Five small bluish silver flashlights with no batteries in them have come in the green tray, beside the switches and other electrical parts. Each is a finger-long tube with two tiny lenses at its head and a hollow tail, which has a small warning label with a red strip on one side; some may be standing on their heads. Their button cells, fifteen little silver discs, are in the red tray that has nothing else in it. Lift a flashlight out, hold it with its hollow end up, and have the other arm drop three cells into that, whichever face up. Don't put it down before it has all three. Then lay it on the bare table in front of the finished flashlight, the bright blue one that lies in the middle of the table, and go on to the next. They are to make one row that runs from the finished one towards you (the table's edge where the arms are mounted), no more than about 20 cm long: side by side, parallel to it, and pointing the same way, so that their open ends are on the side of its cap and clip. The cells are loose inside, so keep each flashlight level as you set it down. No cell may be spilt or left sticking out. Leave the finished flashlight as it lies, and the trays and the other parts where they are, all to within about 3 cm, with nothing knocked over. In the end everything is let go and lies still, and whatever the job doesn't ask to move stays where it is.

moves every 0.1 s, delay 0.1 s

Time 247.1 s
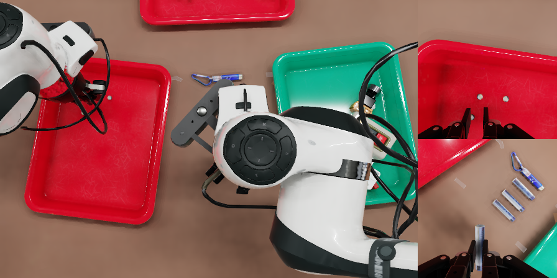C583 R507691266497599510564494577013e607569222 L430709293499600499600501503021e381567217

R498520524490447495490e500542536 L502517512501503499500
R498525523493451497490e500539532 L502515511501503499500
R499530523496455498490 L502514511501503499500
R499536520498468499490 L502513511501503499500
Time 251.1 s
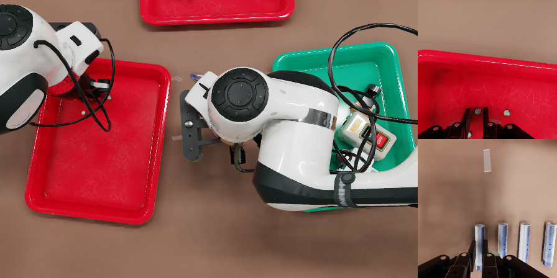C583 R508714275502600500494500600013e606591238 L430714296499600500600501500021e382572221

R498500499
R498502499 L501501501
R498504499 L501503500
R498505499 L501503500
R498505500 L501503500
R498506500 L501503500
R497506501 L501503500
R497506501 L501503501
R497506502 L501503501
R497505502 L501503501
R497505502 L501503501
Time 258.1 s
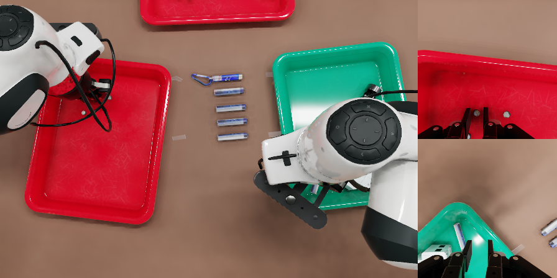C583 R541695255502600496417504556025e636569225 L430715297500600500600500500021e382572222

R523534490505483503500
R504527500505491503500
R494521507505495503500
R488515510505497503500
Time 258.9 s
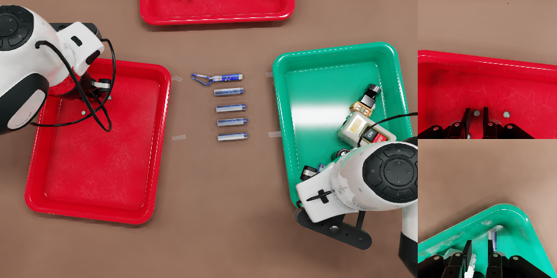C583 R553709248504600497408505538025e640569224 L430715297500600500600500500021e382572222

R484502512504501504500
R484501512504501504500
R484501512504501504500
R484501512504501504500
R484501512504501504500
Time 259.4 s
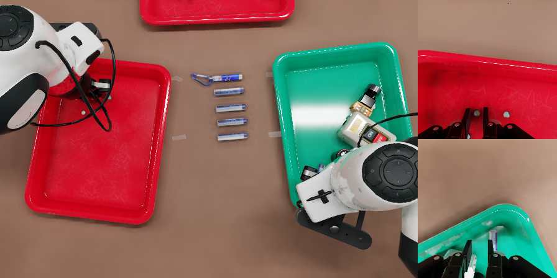C583 R553710248504600497408504538025e640569224 L430715297500600500600500500021e382572222

R486501510503501503500
R489501506
R493501502
R496501500
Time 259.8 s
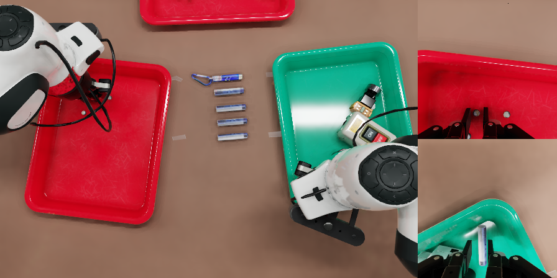C583 R550710251501600501408501539025e639570225 L430715297500600500600500500021e382572222

hold
hold
hold
R502499500
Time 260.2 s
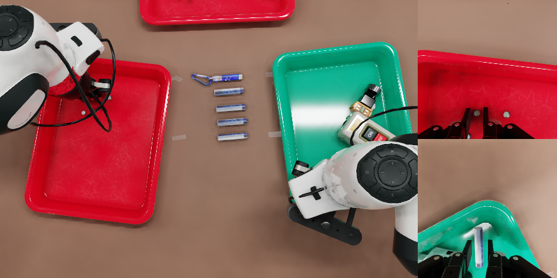C583 R549710251500600500408500539025e639571226 L430715297500600500600500500021e382572222

R502499500
R502499500
R502499500
R502499500
R502499500
R502499500
R502499500
R502499500
R502499500
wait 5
R502500499
R502500499
R502504498500498500500
R502508498500497500500
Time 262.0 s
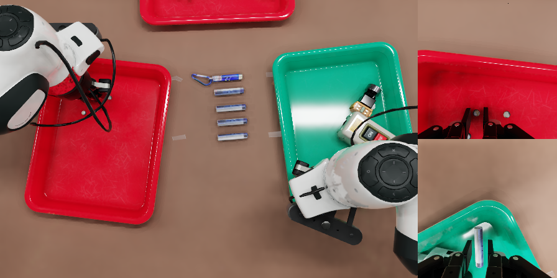C583 R549710251500600500408500539025e639571226 L430715297500600500600500500021e382572222

R501511498500497500500
R500514498
R498514498
R495513498
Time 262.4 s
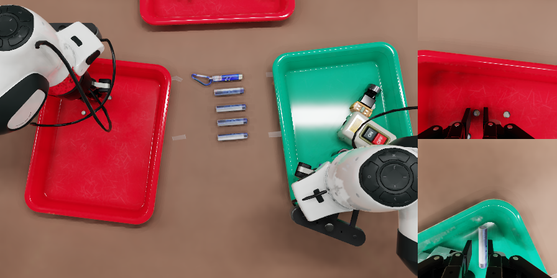C583 R551711251502600502407501536025e639571227 L430715297500600500600500500021e382572222

R492511497
R490510497
R490508498
R490508498
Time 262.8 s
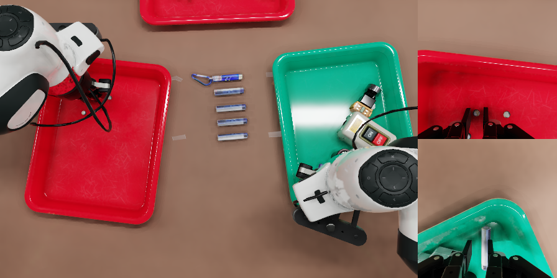C583 R552713251502600502407501536025e639572227 L430715297500600500600500500021e382572222

R491508498
R491508498
R492507498
R494505499
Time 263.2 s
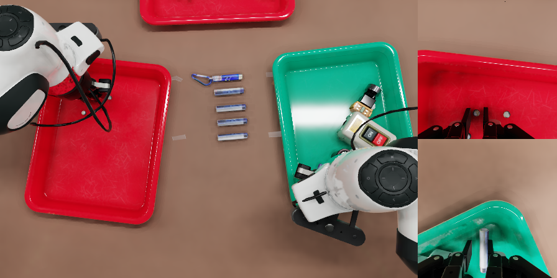C583 R551714250501600501407501536025e638572228 L430715297500600500600500500021e382572222

R494502501
R496499504
R499498504
R501497503
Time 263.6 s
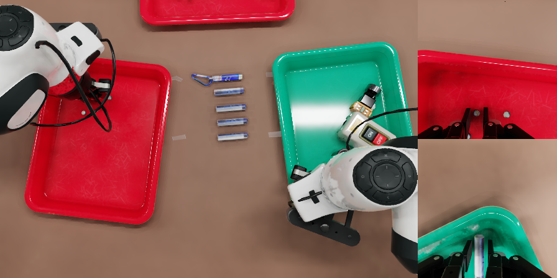C583 R549715249500600500407500536025e638574229 L430715297500600500600500500021e382572222

R502498501
R502498500
R502498500
R502498500
R502498500
R502498500
R502498500
R502498500
R502498500
R502498500
R503499500
R503499500
R503499500
R503499500
R503499500
R503500499
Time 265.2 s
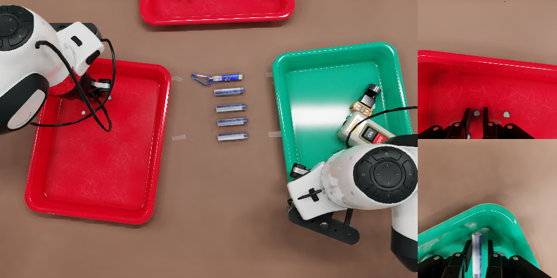C583 R549715250500600500407500537025e638574229 L430715297500600500600500500021e382572222

R502500499
hold
hold
hold
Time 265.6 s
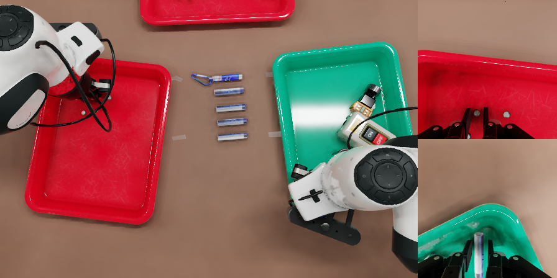C583 R549715250500600500407500536025e638574229 L430715297500600500600500500021e382572222

hold
hold
hold
R499500500500500500476 L499499500500500500482
R499499500500500500476 L499498500500500500482
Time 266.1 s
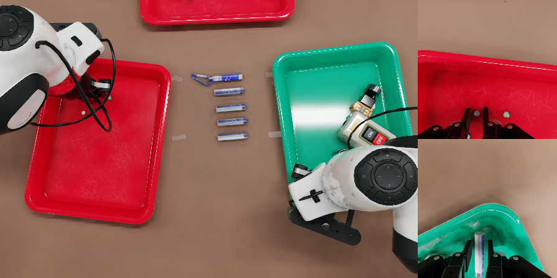C583 R549715250500600501407500536024e638573229 L430715297500600500600500500020e382572222

R499499500500500500477 L499498500500500500484
R500500500500500500488 L499498501500500499495
R500500500500500500488 L499498501501500499495
R500500500500500500488 L499498501501500499495
L499498501
L499498501
L499498501
L499498501
L499498501
L499498501
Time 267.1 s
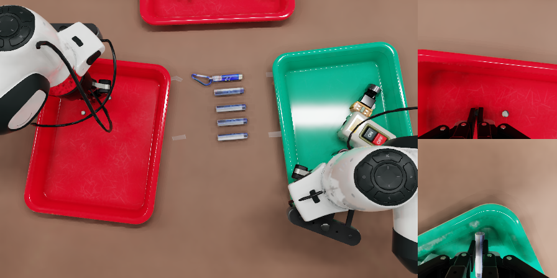C583 R549715250500600501407500536013e638573229 L430715296500600500600500500008e383572222

L499498500
L499498499
L499498499
L499498498
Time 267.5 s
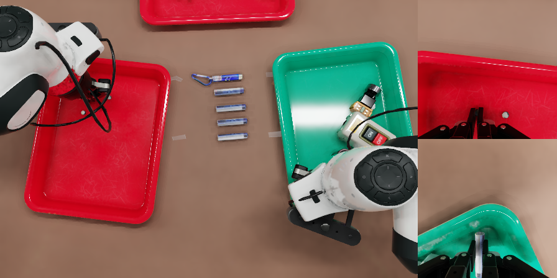C583 R549715250500600501407500536013e638573229 L430715297500600501600500500008e382572222

L499498498
R500491500 L499498498
R500482500 L499498498
R500464500500501500490 L499498498
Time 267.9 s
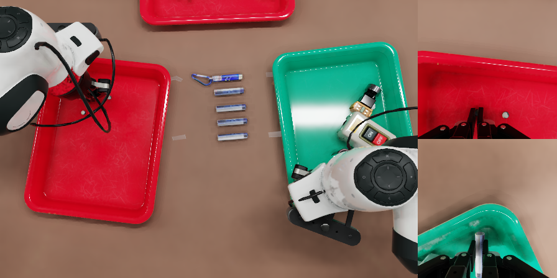C583 R549714250500600501407499536013e638573228 L430715297500600501600500500008e382572222

R503451499499503499490 L499498498
R503450498499514498490 L500498499
R503455498499524498490 L501498499
R498463498499537498490 L501498500
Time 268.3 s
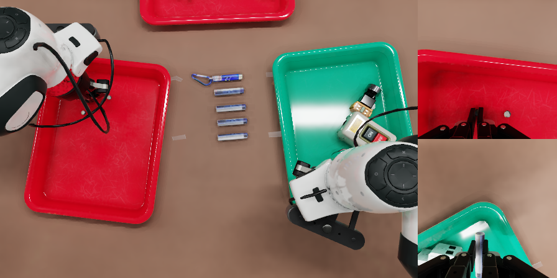C583 R547701250499600501410499543013e641567222 L430715297500600501600500500008e382572221

R493467498499546499490 L502498500
R488471498499550500490 L501498500
R485474500499552500490 L501498500
R483477502499553501490 L501498500
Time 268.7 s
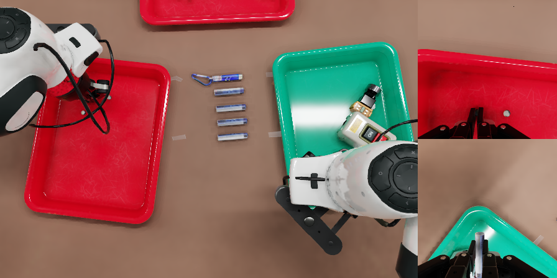C583 R545692248500600500437500578013e638560214 L430715296500600501600500500008e382572221

R480479505499554502490
R476480508500554504490e471482471
R473481508501553505490e469483470
R471482509502553506490
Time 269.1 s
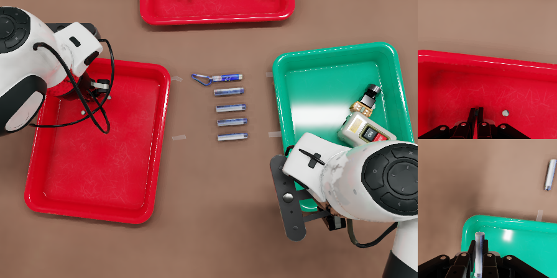C583 R542689246499600498487502599013e632556207 L430714297500600501600500500008e382571221

R470483508503553506490
R470485507504553507490
R471487506505553507490
R472488505507552508490
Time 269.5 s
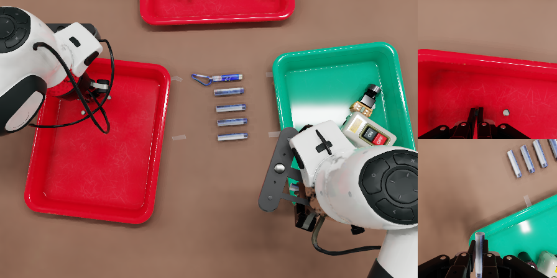C583 R535686246494600501540501591013e624552199 L430714296500600501600500500008e382571221

R472489506508552508490
R473489507510549507490
R473488507512547507490
R473486507513542507490
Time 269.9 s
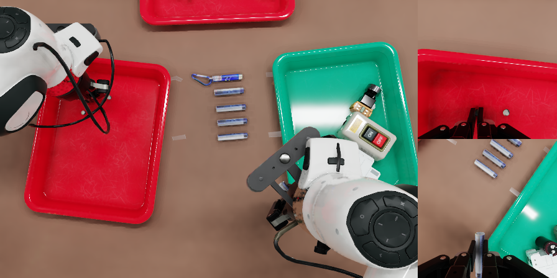C583 R529685245492599512581499559013e615549189 L430714296500600501600500500008e382571221

R474486508513538507490
R474487508514535507490
R473488509514534507490
R471489508516533505490 L500490500
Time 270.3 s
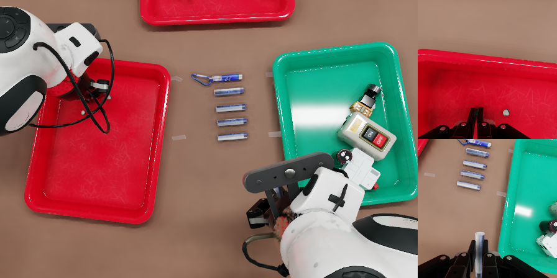C583 R525683245495595530597498522013e611549185 L430714296500600501600500500008e382571221

R467490505518533504490 L500481500
R462494503521530502490 L508461491
R459499502523527500490 L516445482
R457506502526519498490 L532439463
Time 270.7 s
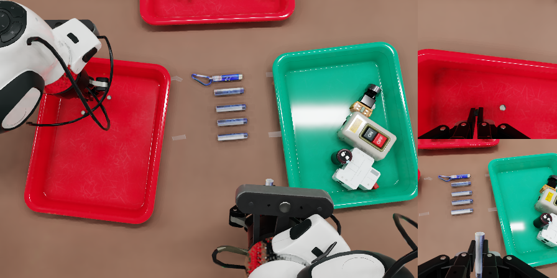C583 R520677246507584554599499489013e607551187 L431709296501600500600499500008e382569218

R456514502527513496490 L543441446
R455522502531505493490 L550447434
R456528503535499491490 L554453429
R456533503539492490490 L555456429501498502493
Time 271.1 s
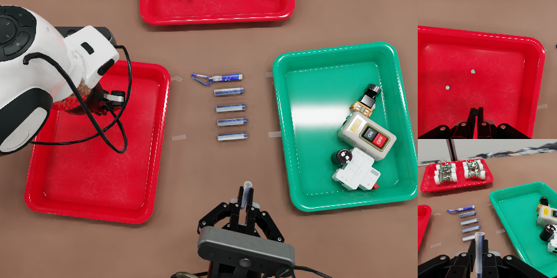C583 R509673246515559579598503479013e593559197 L445691282502600499600498498008e382560206

R458537502541488490490 L554457432501497502493
R463539502539487492490 L553457435501497501493
R469539502536487494490e431573493 L554457438502497500493
R476537503524491495490e449561494 L551472447502497500493
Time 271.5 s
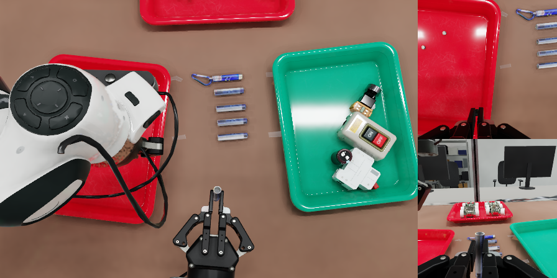C583 R497677246505519598600504494013e572575199 L464678260500600499600500497008e384554193

R481533504515495496490 L548486455502497500493
R486526504507499497490 L538505473501497500493
R489521504504501497490 L531519488500497500493
R493519503502501497490 L522523502
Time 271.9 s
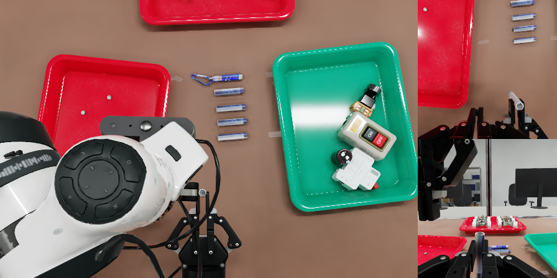C583 R492682246499503600600504501013e563585197 L476672245500600500600500497008e386552187

R495520502502501496490 L520525509
R498521501502501495490 L519522513
R499522500502500495490e490524508 L518518513503498500493
R500522500502500495490e490524509 L517513513503498500493
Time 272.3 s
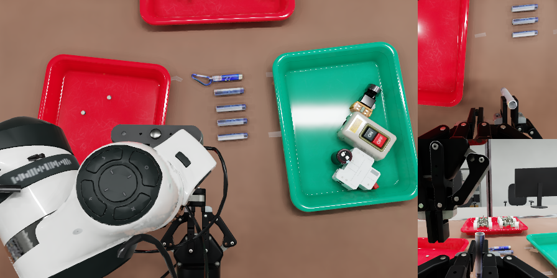C583 R490681246499503600600506501013e562586197 L478677243500600498600500498008e388554190

R501522500502501495490 L516510512503498500493
R502523501501502495490 L515508512504498500493
R502523501500502495490 L514507512504499500493
R502520501499501495490 L513506512504499500493
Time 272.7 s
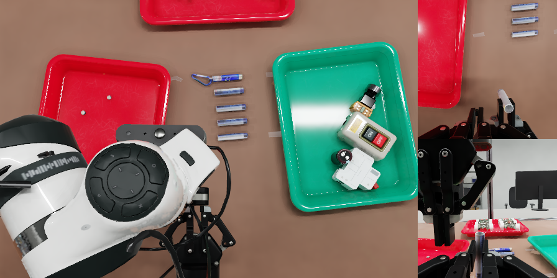C583 R490683246499500600600505501013e561589197 L479679243500600497600500499008e389555192

R502515500499501496490 L513506511503499500493
R502508499 L513506512503498500493
R501501499 L513506512503498500493
R500497499 L512506510
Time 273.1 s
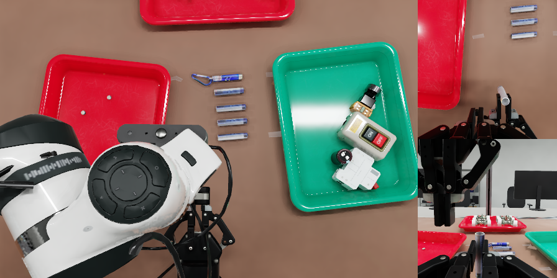C583 R490688246500501600600501500013e559593199 L480679244500600499600500499008e390555192

R500496500 L509505506
R501496500 L505504503
R501497500
R501497500 L498498501
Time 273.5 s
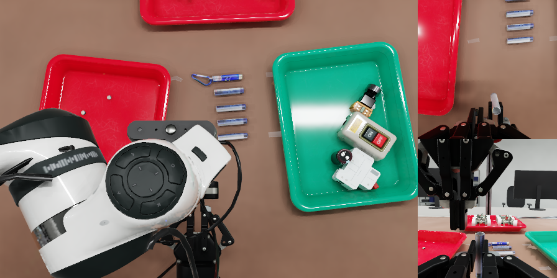C583 R490688246500501600600501500013e559593199 L483681246500600500600500500008e392557194

R501497500 L497496500
R501497500 L497496499
R501497500 L497497499
R501497500 L497497499
R501498500 L497497499
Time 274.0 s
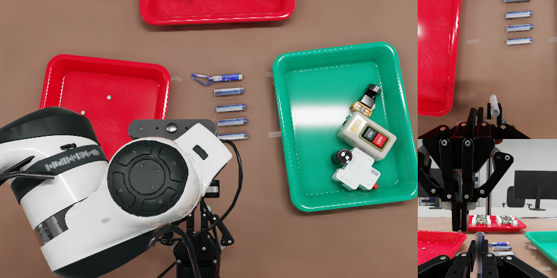C583 R490687246500501600600501500013e559593199 L483681246500600500600500500008e392557195

R502499500 L497497499
R502500499 L497497498
L497498498
L496499498
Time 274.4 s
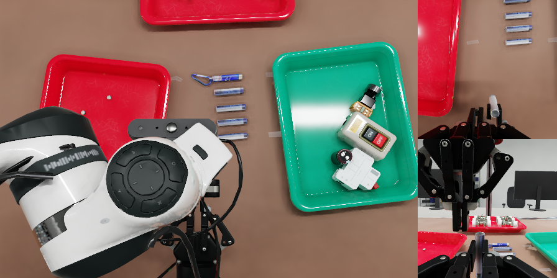C583 R490687246500501600600501500013e559593199 L483680247500600500600500500008e392557195

L496500497
L496501497
L497501497
L498501498
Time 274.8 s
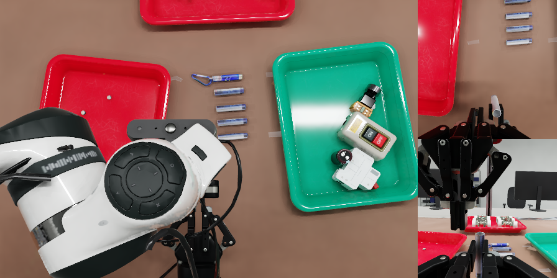C583 R490687246500500600600500500013e560592199 L483680246500600501600500500008e392557194

hold
hold
hold
hold
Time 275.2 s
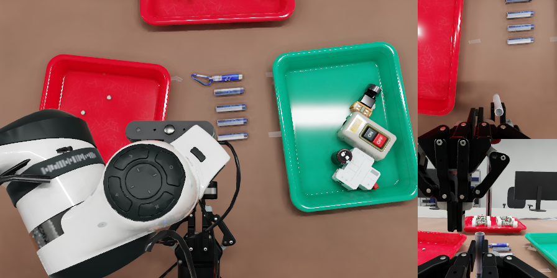C583 R490687246500500600600500500013e560592199 L482680246500600501600500500008e392556194

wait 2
L507498499
L514497498
L518498498
L522498500
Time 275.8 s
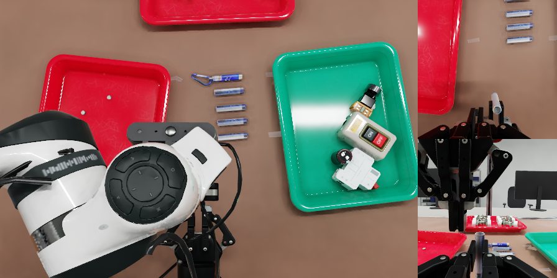C583 R490687246500501600600500500013e560592199 L483680245500600500600500500008e392556194

L521501502
L520503503
L518506504
L516509505
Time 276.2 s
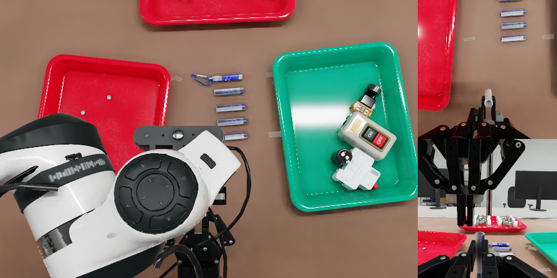C583 R490687246500501600600500500013e560592199 L486678244500600501600500500008e392556193

L514509506
L513509506
L512508506
L512507506
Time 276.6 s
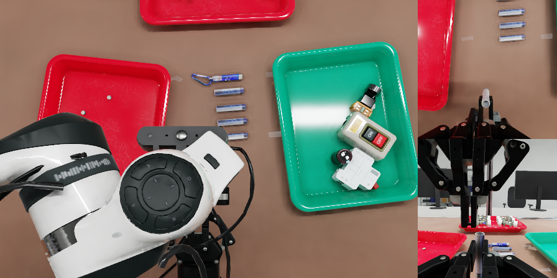C583 R490687246500501600600500500013e560592199 L487679244500600501600500500008e393557194

L512507505
L511506505
L508506504
L504504503
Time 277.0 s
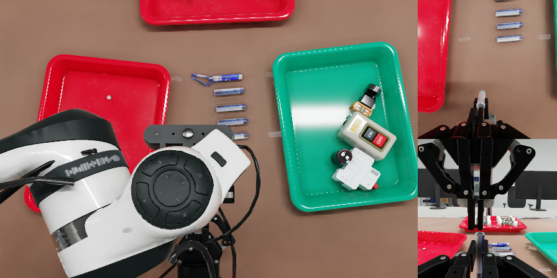C583 R490687246500501600600501500013e560592199 L489680245500600500600500500008e394558196

L501501502
L499498501
L498496500
L497496499
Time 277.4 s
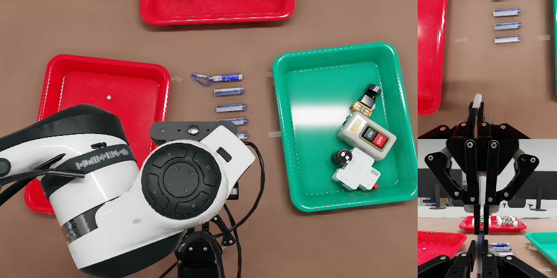C583 R490687246500501600600501500013e560592199 L490681246500600500600500500008e396560198

L497497498
L497497498
L497497499
L496497499
L496497499
L496498499
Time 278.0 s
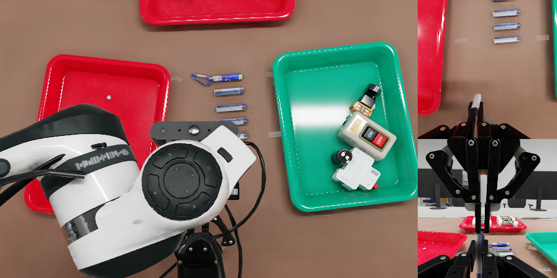C583 R490687246500501600600501500013e560592199 L490681246500600500600500500008e396560197

L497500499
L497501498
L497502498
L498502499
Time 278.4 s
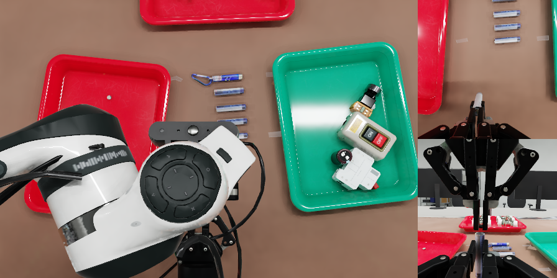C583 R490687246500501600600501500013e560592199 L490680245499600500600501500008e395559197

hold
hold
hold
hold
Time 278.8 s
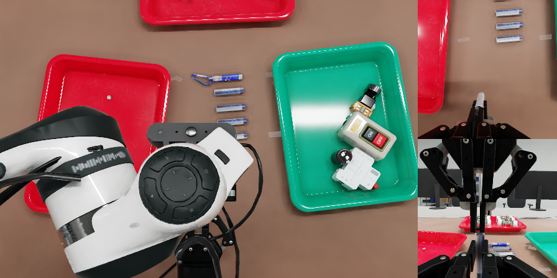C583 R490687246500501600600501500013e560592199 L489680245499600500600501500008e395559197

hold
hold
hold
hold
hold
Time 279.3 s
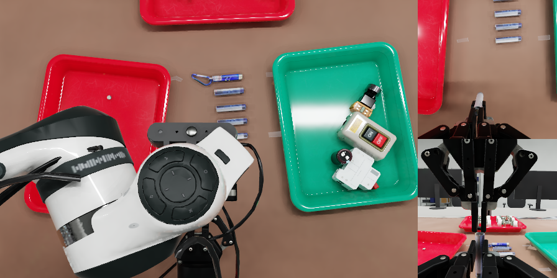C583 R490687246500501600600501500013e560592199 L489680245500600501600500500008e395559197

L500500500500500500514
L500499500500500500512
L500499500500500500512
hold
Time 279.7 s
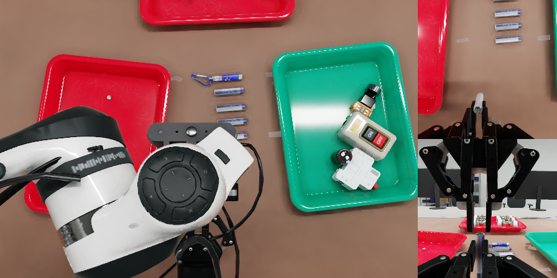C583 R490687246500501600600501500013e560592199 L490680245500600501600500500020e395559196

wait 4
L495492500
L490485501
L473484514
L456485526
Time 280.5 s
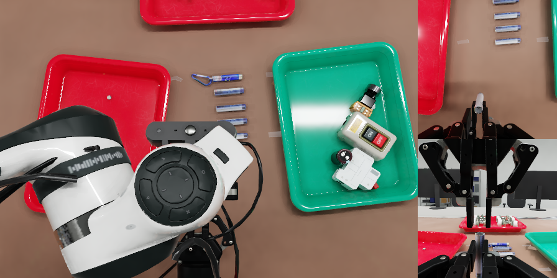C583 R490687246500501600600501500013e560592199 L489678246500600502600500501020e394558196

L443503543
L437520555
L438534560497502499500
L443543561497502498500
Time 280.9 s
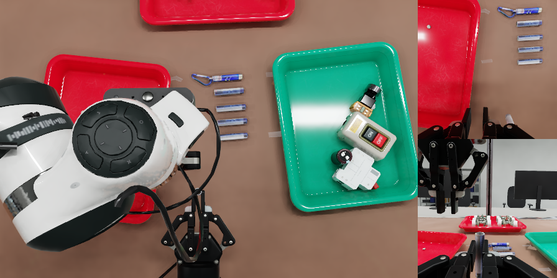C583 R490687246500501600600501500013e560592199 L472678260498600503600502502020e389556196

L449547561497502498500
L453549562497502498500
L456551562497503498500
L458551564498503499500
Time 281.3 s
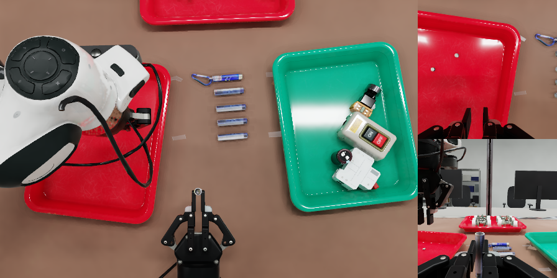C583 R490687246500501600600501500013e560592199 L452689278499600502600501503020e385559203

L470551554498503499500
L482551544499503500500
L495547529499504500500
L504542519499504500500
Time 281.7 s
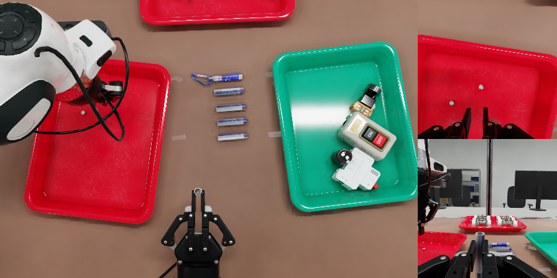C583 R490687246500501600600501500013e560592199 L439702292500600501600500503020e383565214

L508533513499504500500
L507527511499504500500
L506521511500503500500
L505517510500503500500
